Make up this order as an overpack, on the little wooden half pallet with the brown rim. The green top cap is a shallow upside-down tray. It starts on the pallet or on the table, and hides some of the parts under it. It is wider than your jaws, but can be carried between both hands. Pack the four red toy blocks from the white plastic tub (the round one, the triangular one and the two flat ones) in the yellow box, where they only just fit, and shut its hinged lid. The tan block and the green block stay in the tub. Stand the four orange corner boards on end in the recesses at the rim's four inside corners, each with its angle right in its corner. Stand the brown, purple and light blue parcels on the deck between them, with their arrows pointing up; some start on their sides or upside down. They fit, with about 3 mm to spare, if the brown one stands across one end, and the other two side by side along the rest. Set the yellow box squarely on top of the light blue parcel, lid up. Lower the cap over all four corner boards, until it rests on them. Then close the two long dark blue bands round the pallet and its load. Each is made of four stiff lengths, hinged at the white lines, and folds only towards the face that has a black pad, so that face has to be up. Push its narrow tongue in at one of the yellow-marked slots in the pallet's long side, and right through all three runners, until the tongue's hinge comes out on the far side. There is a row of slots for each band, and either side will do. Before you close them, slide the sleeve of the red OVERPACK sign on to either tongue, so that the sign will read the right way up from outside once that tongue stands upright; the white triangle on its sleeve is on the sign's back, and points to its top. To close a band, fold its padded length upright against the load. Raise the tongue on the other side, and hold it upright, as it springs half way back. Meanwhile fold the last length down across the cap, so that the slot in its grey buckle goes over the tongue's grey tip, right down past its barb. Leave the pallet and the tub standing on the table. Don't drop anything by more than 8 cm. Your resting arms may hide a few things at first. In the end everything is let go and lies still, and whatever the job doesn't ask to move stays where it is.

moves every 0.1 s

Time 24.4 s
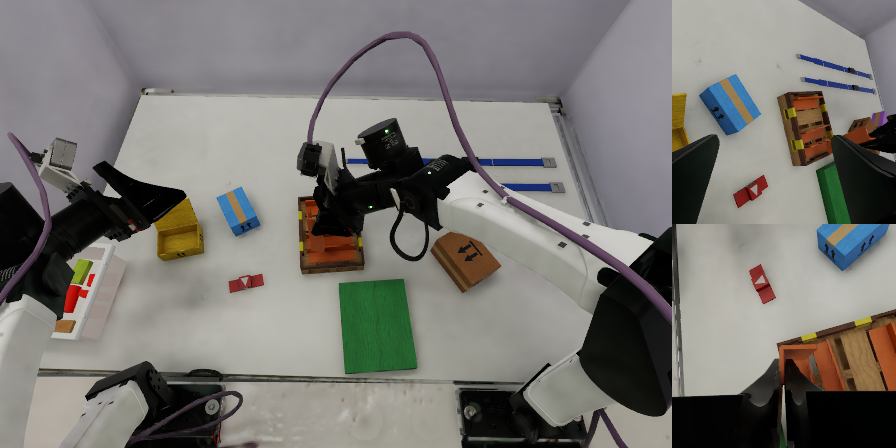C563 R486644316416555499511519597003 L425628325545530584574434484092

R488510489526478507498
R489518488518484507498
R492515491511489506498
R494506495508493506498
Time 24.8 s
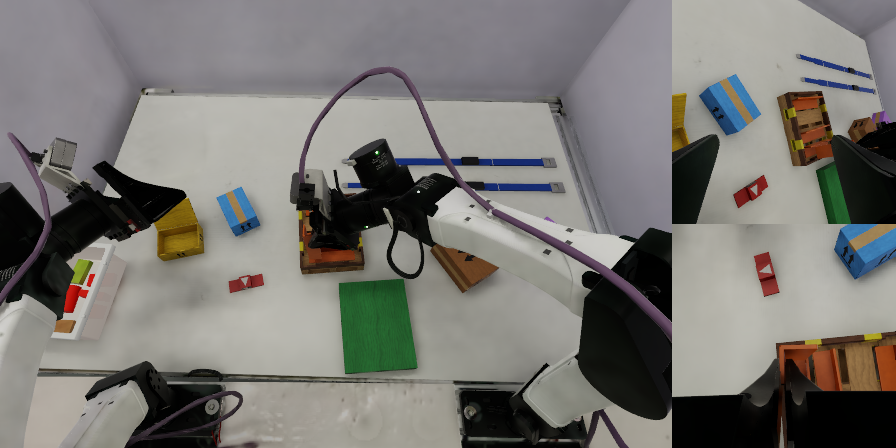C563 R485650313417555495498507600003 L425628325545530584574434484092

R494496500507494506498
R495494500506495506498
R496495499505495506498
R496495498504496505498
